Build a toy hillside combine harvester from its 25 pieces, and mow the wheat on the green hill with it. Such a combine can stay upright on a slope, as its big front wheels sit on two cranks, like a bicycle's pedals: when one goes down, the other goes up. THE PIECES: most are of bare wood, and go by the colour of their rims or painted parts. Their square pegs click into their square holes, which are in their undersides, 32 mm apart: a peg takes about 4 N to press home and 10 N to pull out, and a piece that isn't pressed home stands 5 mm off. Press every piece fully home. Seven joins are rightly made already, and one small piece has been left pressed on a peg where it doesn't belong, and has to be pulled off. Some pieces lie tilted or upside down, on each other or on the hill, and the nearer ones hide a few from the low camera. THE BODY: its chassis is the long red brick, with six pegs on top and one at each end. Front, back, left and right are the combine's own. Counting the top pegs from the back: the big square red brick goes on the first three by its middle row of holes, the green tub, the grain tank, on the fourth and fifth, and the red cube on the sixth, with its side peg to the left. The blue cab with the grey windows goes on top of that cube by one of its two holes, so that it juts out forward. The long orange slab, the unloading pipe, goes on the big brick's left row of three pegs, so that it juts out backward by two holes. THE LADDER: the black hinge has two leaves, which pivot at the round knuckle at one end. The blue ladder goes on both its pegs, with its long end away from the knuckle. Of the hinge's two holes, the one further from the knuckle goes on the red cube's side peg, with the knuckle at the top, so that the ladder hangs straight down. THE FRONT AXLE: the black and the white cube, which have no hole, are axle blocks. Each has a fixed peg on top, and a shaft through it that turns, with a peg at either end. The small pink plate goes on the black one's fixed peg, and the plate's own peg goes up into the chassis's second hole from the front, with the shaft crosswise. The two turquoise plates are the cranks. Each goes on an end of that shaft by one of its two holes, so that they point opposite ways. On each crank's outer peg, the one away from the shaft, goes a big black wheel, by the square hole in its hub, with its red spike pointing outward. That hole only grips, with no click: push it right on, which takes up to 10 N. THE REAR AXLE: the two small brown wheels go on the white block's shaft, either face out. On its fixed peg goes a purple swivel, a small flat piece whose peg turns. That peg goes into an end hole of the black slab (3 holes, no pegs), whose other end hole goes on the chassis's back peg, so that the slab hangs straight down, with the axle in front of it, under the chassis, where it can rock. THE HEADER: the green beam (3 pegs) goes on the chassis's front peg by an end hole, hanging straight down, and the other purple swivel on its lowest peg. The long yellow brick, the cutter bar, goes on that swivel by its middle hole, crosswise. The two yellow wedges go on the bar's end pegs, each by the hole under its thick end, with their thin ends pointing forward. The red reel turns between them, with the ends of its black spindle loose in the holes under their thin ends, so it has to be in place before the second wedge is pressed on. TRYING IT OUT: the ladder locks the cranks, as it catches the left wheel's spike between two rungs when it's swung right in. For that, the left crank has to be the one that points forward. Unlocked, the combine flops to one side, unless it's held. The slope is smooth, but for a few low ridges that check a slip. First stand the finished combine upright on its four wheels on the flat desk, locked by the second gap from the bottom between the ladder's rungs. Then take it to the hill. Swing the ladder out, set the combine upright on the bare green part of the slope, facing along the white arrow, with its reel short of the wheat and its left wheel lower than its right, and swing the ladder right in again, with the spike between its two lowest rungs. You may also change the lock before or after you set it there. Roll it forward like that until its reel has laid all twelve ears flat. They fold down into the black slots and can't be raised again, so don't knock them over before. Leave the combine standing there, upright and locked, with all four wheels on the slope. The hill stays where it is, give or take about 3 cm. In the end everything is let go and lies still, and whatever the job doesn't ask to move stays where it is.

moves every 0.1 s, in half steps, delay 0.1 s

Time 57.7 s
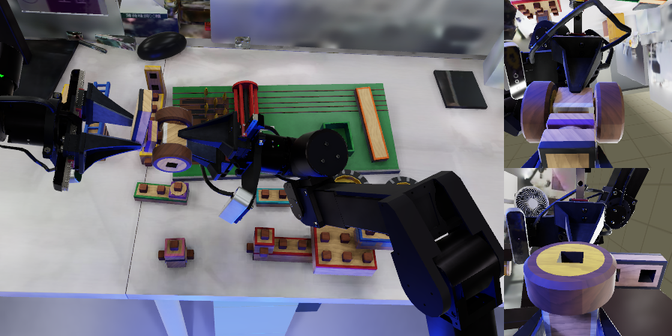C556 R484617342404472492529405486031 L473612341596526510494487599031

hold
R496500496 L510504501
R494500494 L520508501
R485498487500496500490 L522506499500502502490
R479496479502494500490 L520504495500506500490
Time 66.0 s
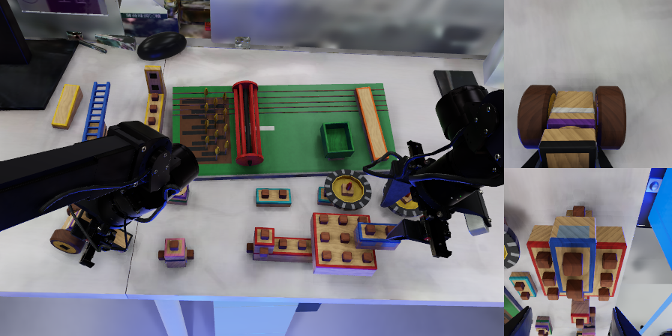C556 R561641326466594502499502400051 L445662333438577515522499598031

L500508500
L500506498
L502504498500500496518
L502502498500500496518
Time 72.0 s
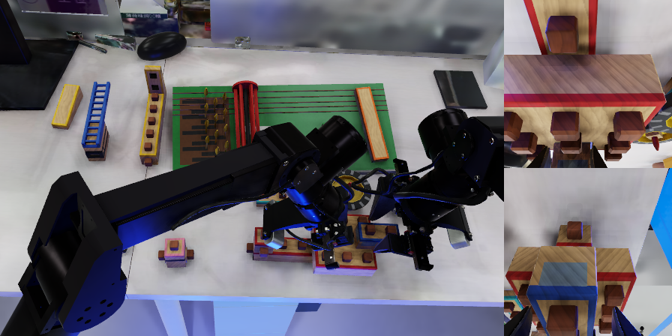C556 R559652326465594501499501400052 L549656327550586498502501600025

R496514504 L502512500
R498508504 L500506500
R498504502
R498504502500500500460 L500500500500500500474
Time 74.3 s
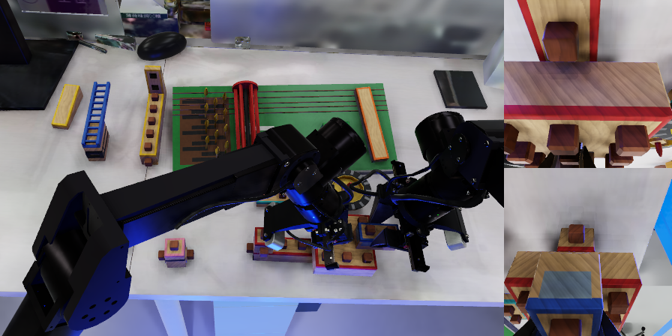C556 R558653327465594502498501400031 L550657327551586496503503600013

R498490500496498500490 L467588480490500527490
R498488498492498501490 L467588480490500527490
R498484498502500500490 L467588480490500527490
R498480498514500501490 L467588478492500529490
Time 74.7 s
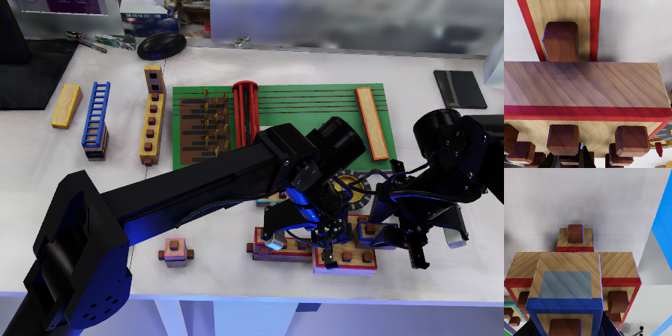C556 R558653327466594499498499400031 L550657327551586495503504600013

R498474498504500502490 L467588478492500529490
R498468500490500503490 L467588480492500529490
R494462500498500504490 L463590480492500529490
R492458499514500507490 L459592481492498531490
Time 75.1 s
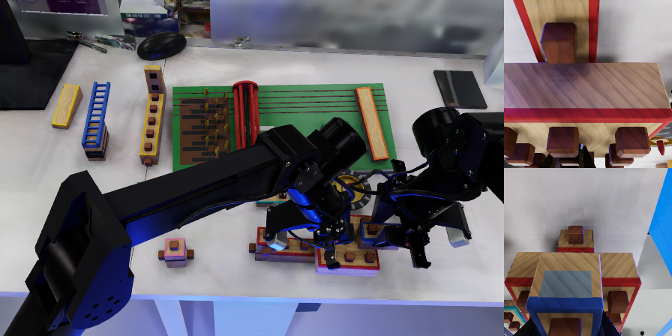C556 R559653327469595498498497400031 L551658327552585495503503600013

R490454499512498507490 L465570484494498526490
R486452501507498510490 L467554490497498522490
R482452503503498512490 L468546494499498522490
R484464503503498512490 L468544494497498522490
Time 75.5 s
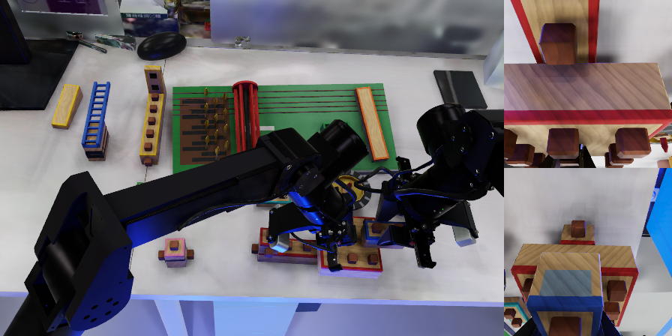C556 R559649327469595501498500400031 L552658327553584495504503600013

R498490496 L470536496499498520490
R502494496 L474530498499496516490
R502494500 L476526500501496516490
R502494500 L476520500501498514490
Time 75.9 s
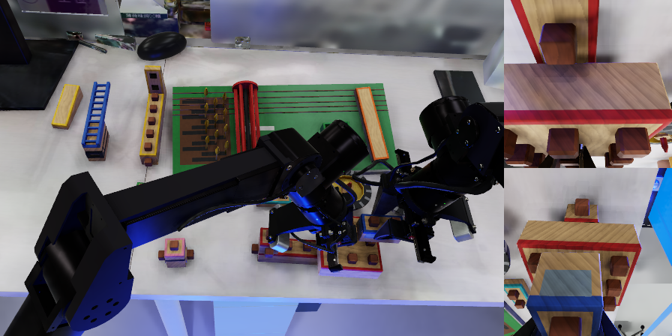C556 R558646327466594501498500400031 L552658327553585496504503600013

R502496498 L478516501503498512490
L480512503503498510490
L482506503503496510490
L482504503503496510490
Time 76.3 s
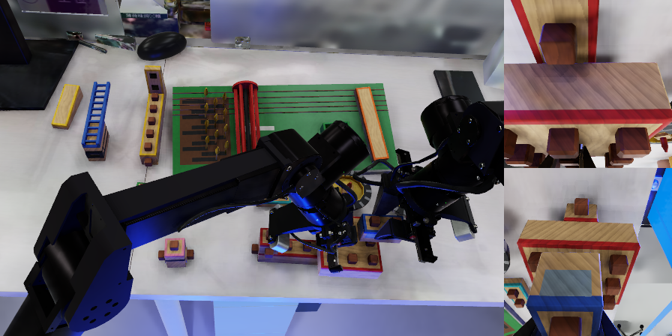C556 R558646327465594501498500400031 L552658326553585496504502600013

L482506503503498510490
L482506503501498510490
L482506503501498508490
L484506505502498508490
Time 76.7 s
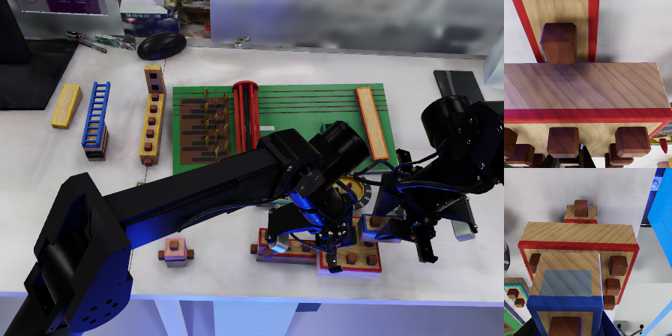C556 R558646326465594501498500400031 L551658326552585496504502600013

L486506505502498506490
L488506503500498506490
L488506501
L490504503
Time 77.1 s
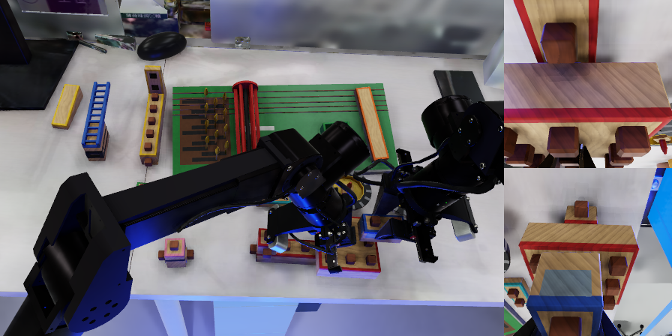C556 R558646326465594501498500400031 L551658326551586497504502600013

L492504502
L494504502
L496504502
L496504502
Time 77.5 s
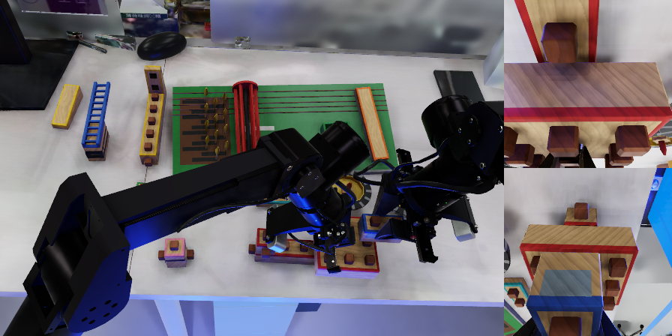C556 R558646326465594501498500400031 L550658326551586497504501600013

L496504502
hold
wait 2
L498502500500500500514
L498502500500500500512
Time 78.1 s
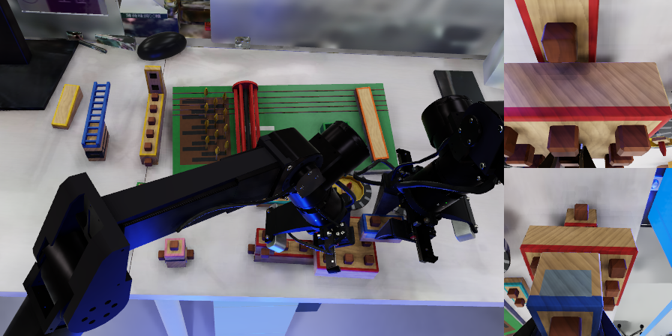C556 R558646326465594501498500400031 L550658326550586497504501600014

L498502502500500500509
hold
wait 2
L500490502
L496480502
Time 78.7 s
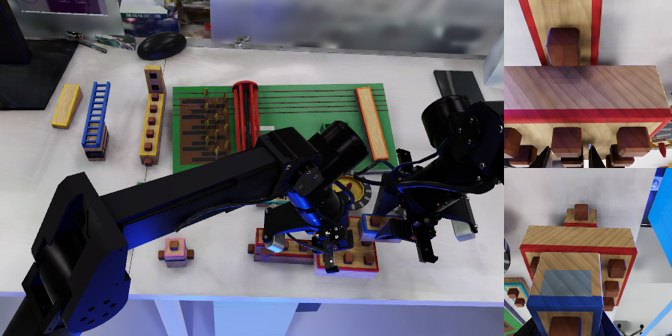C556 R558646326465594501498500400031 L549658326549587497503502600023

R498500500 L486458505
L482436505
R486500505 L471426512501500492517
R472498508 L467424518503500488517
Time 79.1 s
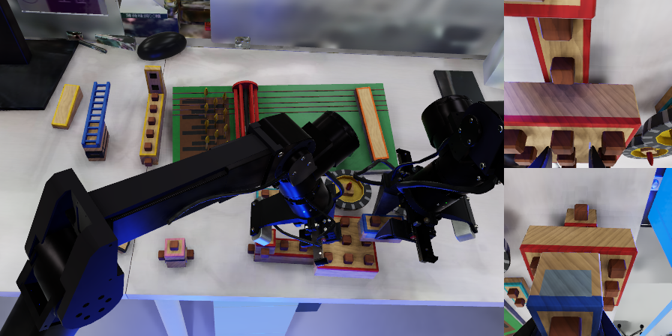C556 R558646327465594501499501400031 L542655329544590497500503600027

R469500510 L469436518503502486510
R455504513498502498490 L465450512501504488512
R441502516 L461452510499504488511
R429502517500502496490 L459448513501504486507
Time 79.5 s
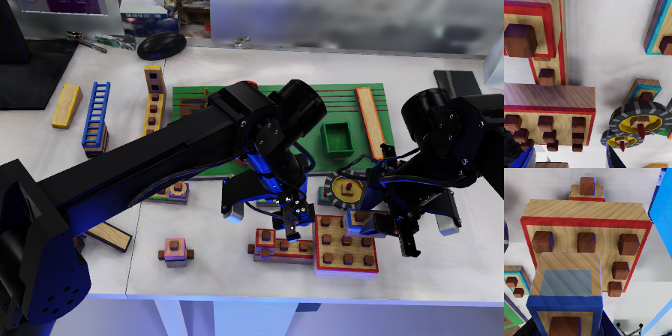C556 R550645328465594501500501400031 L531648334543590500496502600047

R457504513 L482456505501504484500
R454504509500504496490 L480458503501504484500
R442504508500504496490 L472458500501506486500
R422502505500504496490 L458452507503504486500
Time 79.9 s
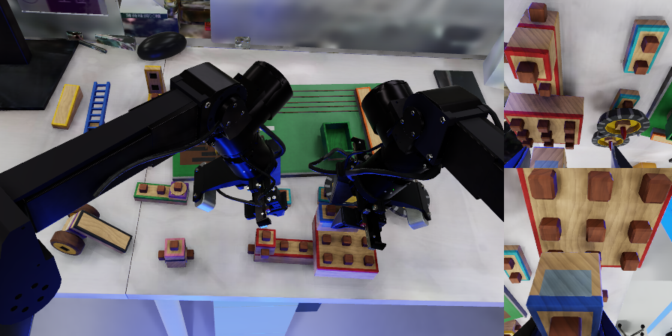C556 R540644330466594501500501400031 L521644337543590500495502600052

R446504505 L476458507503504486500
R450504503500506496490 L478460499503504484500
R442504500 L470460496501504484500
R424504495 L456452499503502484500
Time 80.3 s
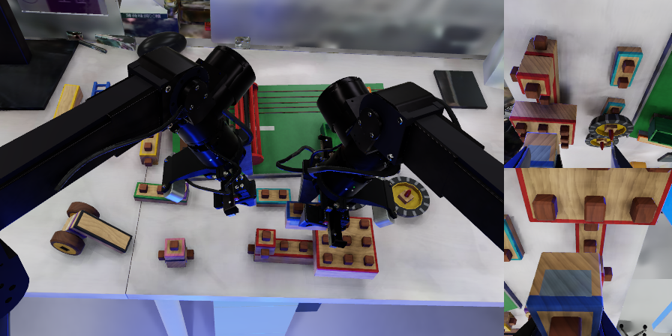C556 R527644330467595501499501400031 L510640339543590501492502600052

R448506497 L476460502505502486500
R464510500 L484466495503504486500
R472512502 L486468493503506486500
R468514500 L482464493505504486500
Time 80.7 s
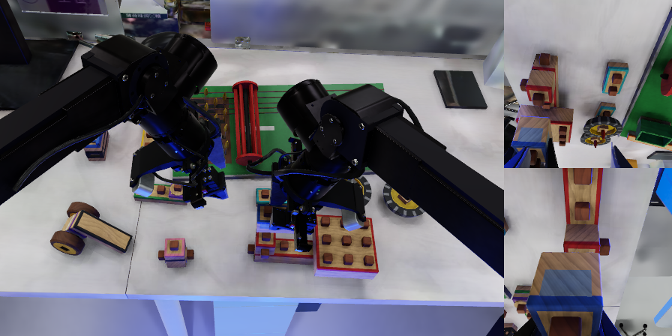C556 R517644328468595501498500400031 L500637339544590502490502599052

R474512500 L490466495505504486500
R480510503 L498470494505504484500
R486508503 L506474496503506484500
R490510503 L510472499505506486500
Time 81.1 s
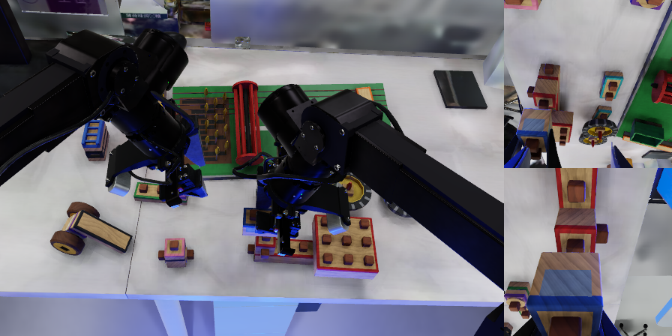C556 R513645327468595500498500400031 L493635339545589503488502599052

R494512504 L512472497505506486500
R496514504 L510472497505504486500
R496516502 L510472497505504486500
R496516502 L510474497505506486500
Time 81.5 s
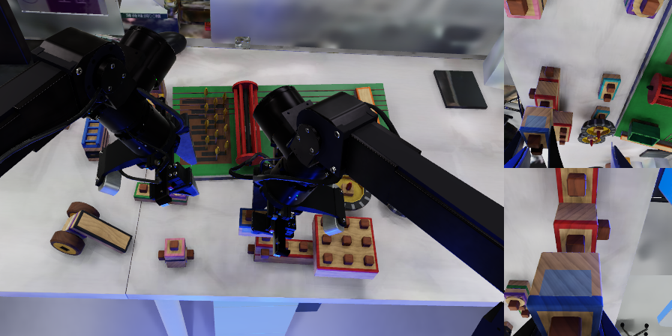C556 R512646327467595501498500400031 L490634339545589504487502599052

R498514502 L514474497505506486500
R500510502 L520476499505506486500
R500508502 L524478498505506486500
R500508502 L524478498503506486500
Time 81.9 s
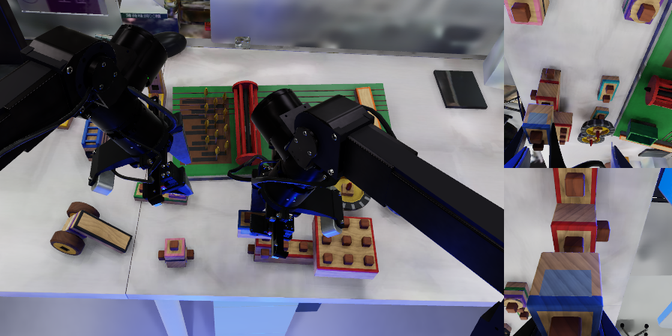C556 R511647327468595501498500400031 L489634338545589504487502599052

R500508502 L526478500505506486500
R500508502 L526478500505506486500
R500504502 L520480503505504490500
L512486501504502494500
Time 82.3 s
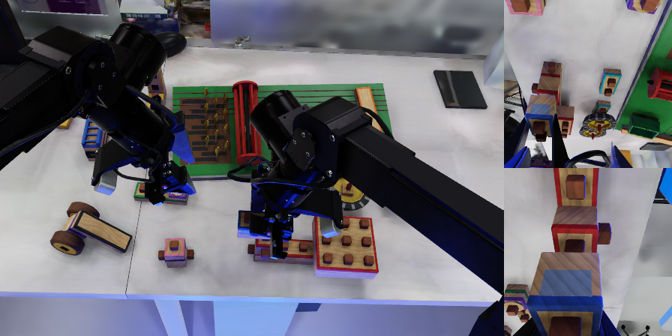C556 R511648327468595501498501400031 L490632338548587504489502599052

L506492500
L504496500
hold
hold
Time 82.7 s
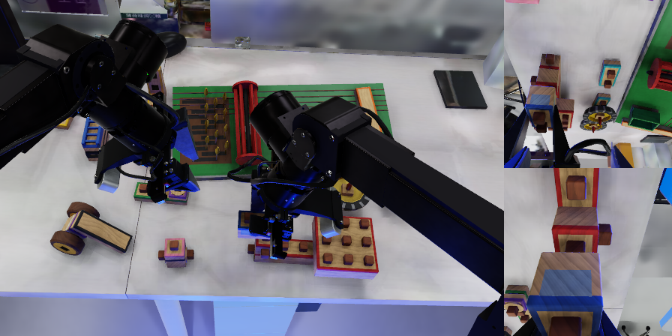C556 R511648327469595501497501400031 L491631338550586505489501599052

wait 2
R498504500500500502490
R498506500
R496508498500502504490
R496508498
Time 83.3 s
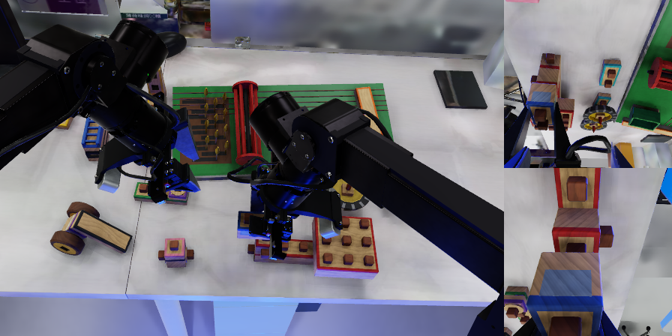C556 R511649328468595502497501400031 L491631338550586505490500599052

R496504498
R496500498
R498502496
R498506496
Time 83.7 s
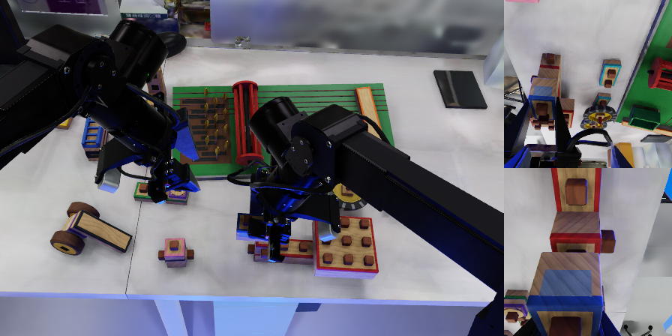C556 R511651328468595502496501400031 L491631338550586505490500599052

R498508496
R498508496
R498508496
R500508496
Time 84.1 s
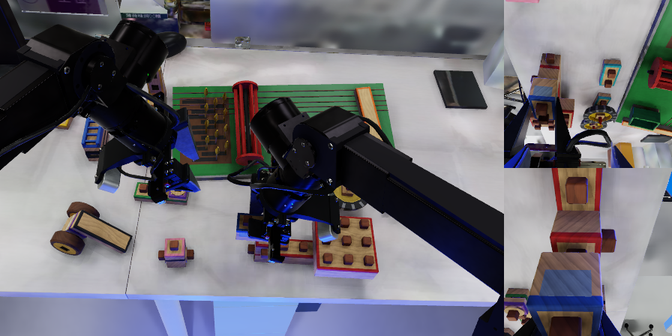C556 R511650328467594503496502400031 L491631338550586505490500599052

R500508496
R498508496
R498508496
R500508496
R500508496
R498508498
R498506496
R500504496
R499504492
R499504490
R499504488
R499504486
R501504490
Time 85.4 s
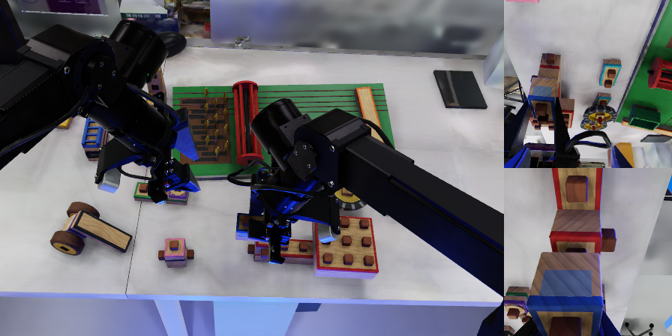C556 R511651327466594504496503400031 L492631338550586505490500599052

R504504494
R500498500
R494496500
R498498500
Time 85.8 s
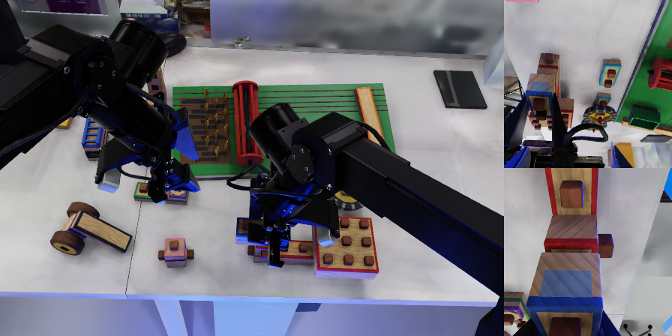C556 R511652327467594502496501400031 L492631338550586505490500599052

R500500502
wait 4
R500506500
R500512500
R502516498498500500490
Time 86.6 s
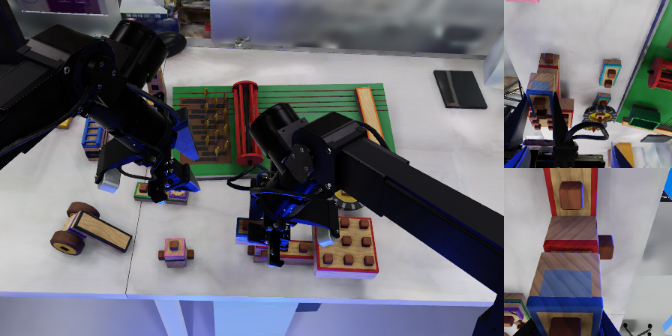C556 R511653327467594502496501400031 L492631338550586505490500599052

R504518496498500498490
R504516496
R504514496
R504514498
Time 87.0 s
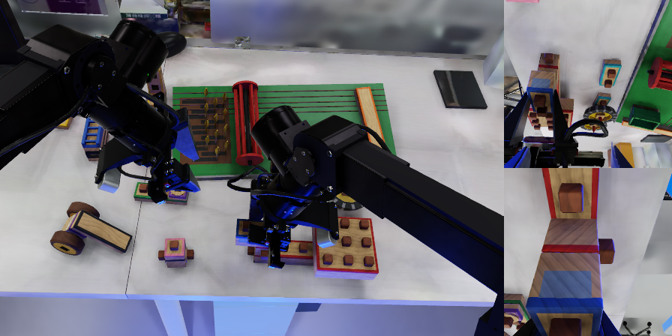C556 R511653327466594502496501400031 L492631338550586505490500599052

R504514498
R504514496
R502504500
R500496502502500498490
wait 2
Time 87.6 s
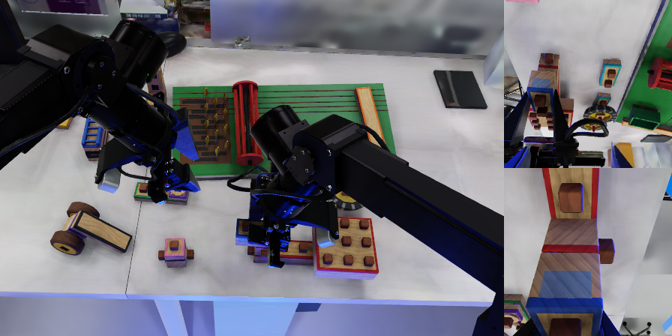C556 R511653327466594502496500400031 L492631338550586505490500599052

hold
hold
hold
hold
hold
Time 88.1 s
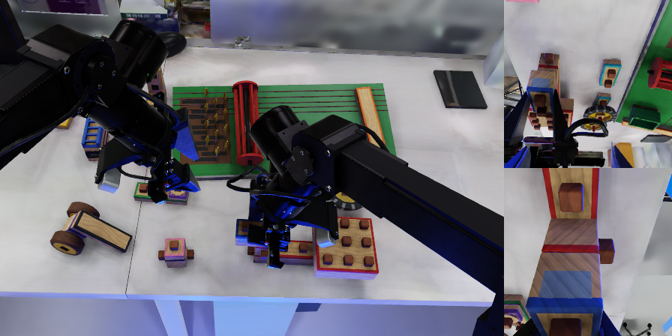C556 R511653327466594502497501400031 L492631338550586505490500599052

hold
R500498500500500500514
R500498500500500500512
R504488500500500500510 L514508495500502500500
R506478500 L526516492500506500500
R518456501500498502500 L553530481500510500500
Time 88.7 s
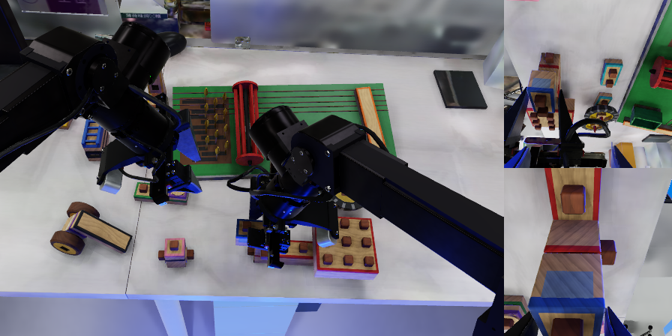C556 R511653327467594502496501400042 L493631338551586504491500600052

R528438504502496502500 L572544473500512502500
R547436519512484501508 L584552463498512502500
R562442530520474501508 L582552463500512502500
R577458551530460498500 L558540474500508500500
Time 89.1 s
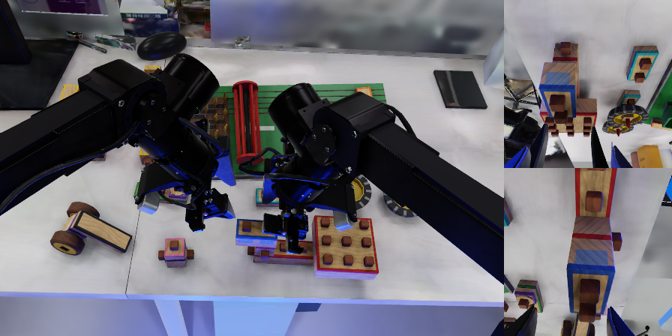C556 R517644330467594506501507400047 L507639331550586499501501600052

R580468563538452496500 L541528483502504500500
R573486578544444491500 L518514495
R562498588549442487500 L506508502
R556510597551440483500 L500506504
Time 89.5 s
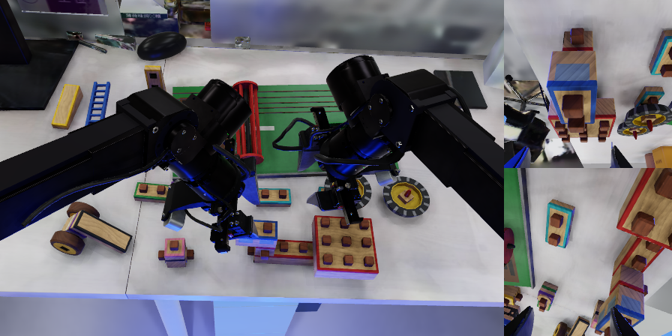C556 R532640343467593518529528408049 L514643327551586498505500600052

R554518599551442479500 L500504504
R560520598549442475500 L498504504
R562518598550444473500 L498504504
R570518594548444467500
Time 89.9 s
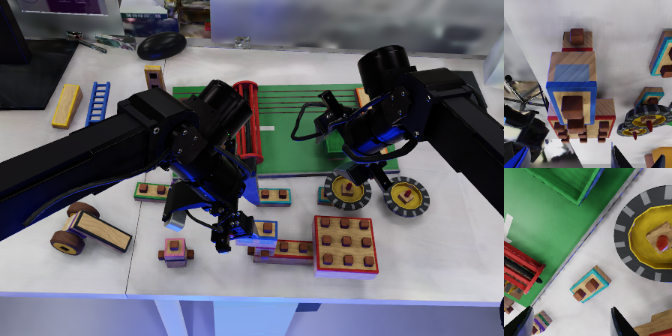C556 R543644360470589534562545435049 L514643327551586498504500600052

R572514594548446463500
R578514587546448459500
R582510585545448457500
R576504587543450453500
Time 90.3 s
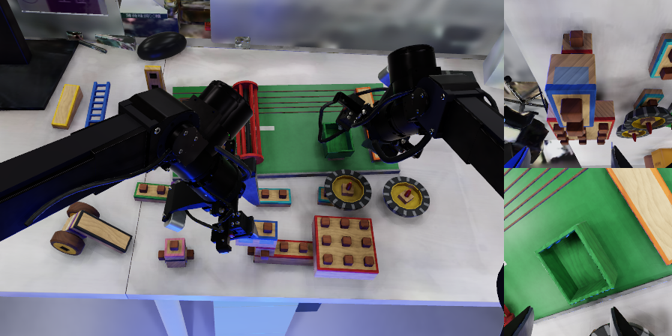C556 R557649375477584548587541471049 L514644327550586498504500600052

R566500592541452449500
R542490600537456448500
R525480603535460450500
R511480579526470460500
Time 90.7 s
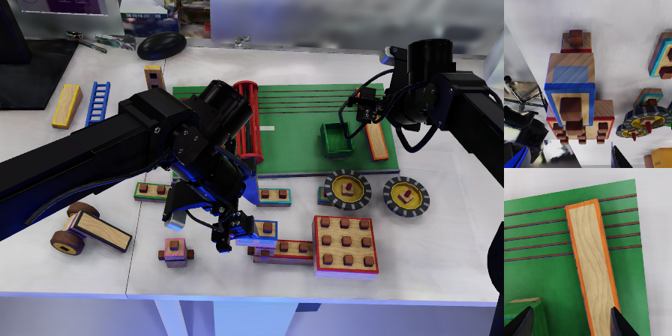C556 R568651392486578561599514504049 L514643327550586498504500600052

R504484556518478471500
R500488530511488485500
R499490514506494494500
R501490508
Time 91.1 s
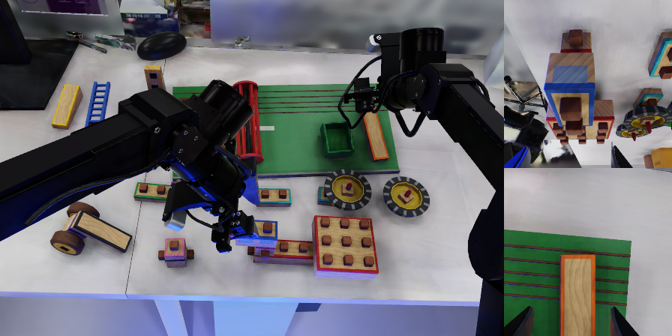C556 R569650400491574567599497517049 L514643327550586498504500600052

R500490506
R500494504
R500494504
R498494504
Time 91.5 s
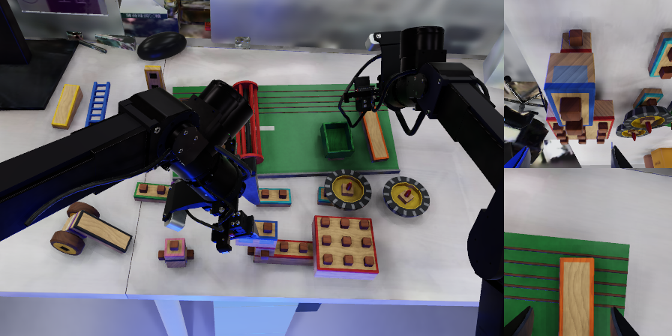C556 R569649401491574567598497517049 L514643327550586498504500600052

R498496502
hold
hold
hold
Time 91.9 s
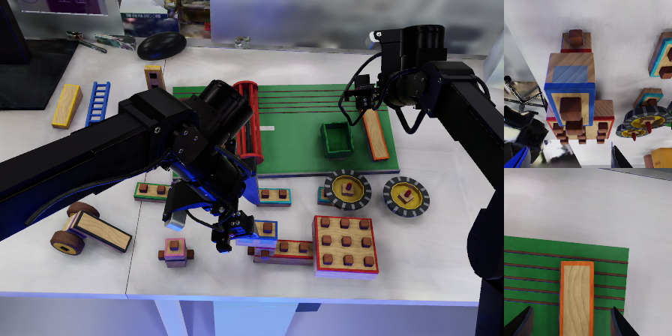C556 R569649401491573568598497517049 L514643327550586498504500600052

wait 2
R500510504 L502512500
R501520508 L506522500
R499530514 L508534501
R499528518504500502500 L510536501
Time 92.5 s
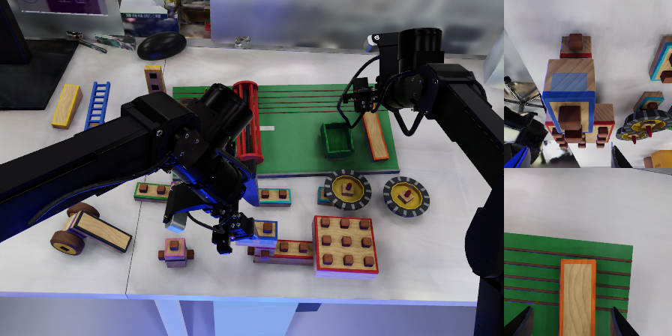C556 R569652402490574567598497518049 L514646327550587498504500600052

R499524516 L510532501
R501510512 L508518501
R503510510 L506514502
R501512508 L506516500
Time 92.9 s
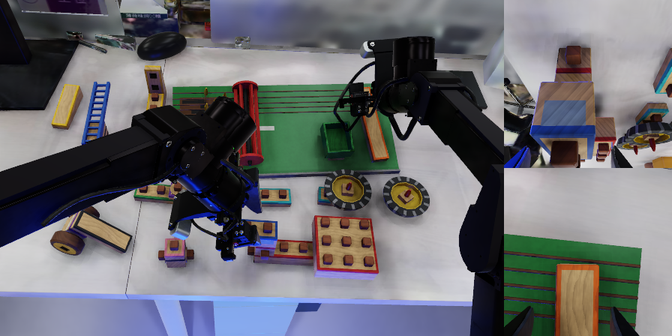C556 R568656404490573567598497518049 L515651327550587498503500600052

R501512510 L506520500
R501510510 L506518500
R501506508 L506512500
R501504508 L506512500
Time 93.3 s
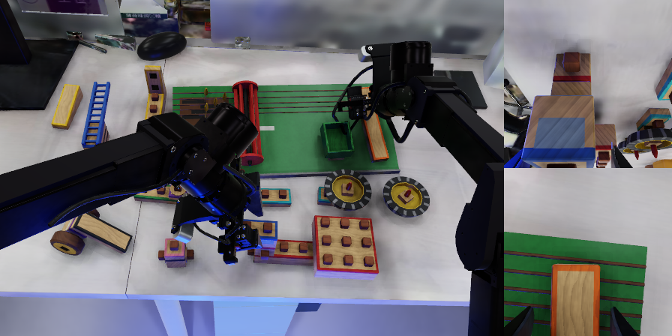C556 R568659405490574567598497518049 L516654327550587498503500600052

R501506510 L506514498
R501504508 L504512498
R500500506 L502506500
R500494504
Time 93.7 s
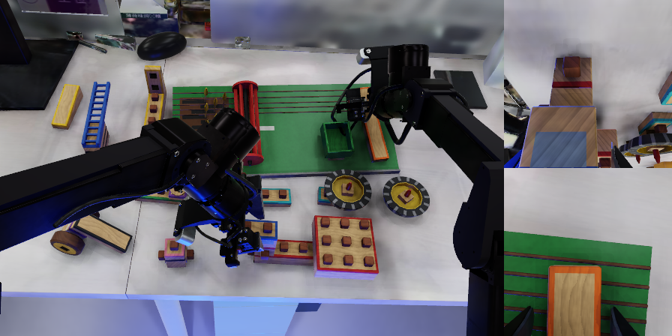C556 R568661405490573567598497518049 L516655327550587498503500600052

R500494504504500500460 L500502500500500500460
R500494504502500500460 L500502500500500500460
R500496504502500500464 L500502500500500500462
R502496502502500500469 L500502500500500500470
